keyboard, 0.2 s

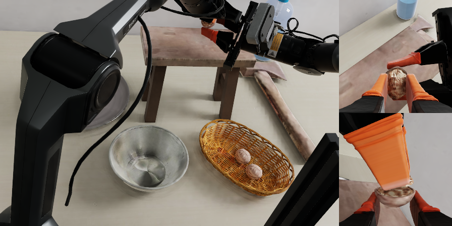R 153 440 709, -92 1 39, 34 -47 82, 34. L 140 407 697, 42 69 59, 83 -3 -55, 20. Camera 704, 10 71 70, 99 -14 0

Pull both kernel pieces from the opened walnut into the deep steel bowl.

R> f1 x7 L> a3 r27 s5 i2 l1 x7
